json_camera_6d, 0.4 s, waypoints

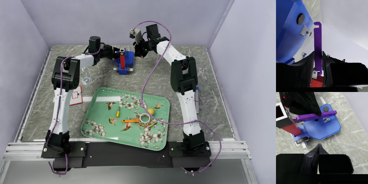R -15 -233 1041, -72 -2 69, 47 -75 46, 0. L -99 -256 1070, 74 -29 61, 5 -88 -47, 18. Camera 878, 1 -53 -85
{"right": {"position": [-0.015, -0.233, 1.041], "rotation": [-0.511, -0.660, -0.551, 0.471, -0.751, 0.463], "gripper": 0.000}, "left": {"position": [-0.099, -0.256, 1.070], "rotation": [-0.674, -0.377, 0.635, 0.046, -0.880, -0.473], "gripper": 0.018}}

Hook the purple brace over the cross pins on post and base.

{"right": {"position": [-0.015, -0.234, 1.041], "rotation": [-0.507, -0.668, -0.544, 0.480, -0.744, 0.466], "gripper": 0.000}, "left": {"position": [-0.098, -0.250, 1.070], "rotation": [-0.675, -0.427, 0.602, 0.045, -0.838, -0.544], "gripper": 0.003}}
